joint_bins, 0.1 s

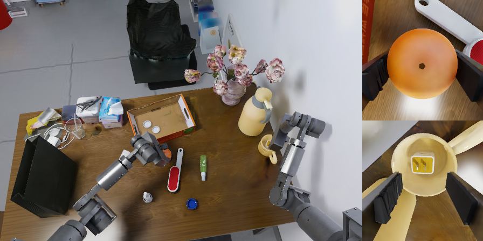R joints 135 -83 -55 -81 -26 110 93, 575 -475 117, 14 0 -99, -86 50 -12, 49. L joints 40 92 -44 -53 -34 77 14, 573 75 58, 15 -34 -93, -92 -40 0, 60. Camera 18 10 1381, 49 -2 -87, -8 -100 -2

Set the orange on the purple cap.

128 128 128 128 128 128 128 127 128 128 128 128 128 128 128 147
